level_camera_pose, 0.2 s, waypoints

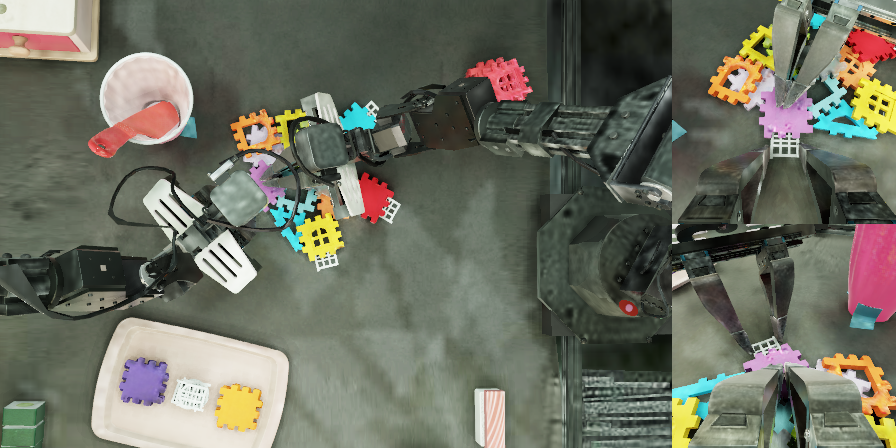R 25 818 92, -82 51 -25, -29 0 96, 0. L -14 830 58, 44 79 42, 69 0 -72, 26. Camera 840, 13 99 4, 99 -13 0
R506705273418551475471500596000 L496707264544579542569500428026

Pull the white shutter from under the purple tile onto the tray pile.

R507706273418552475471500596000 L494707262543580541569500428023
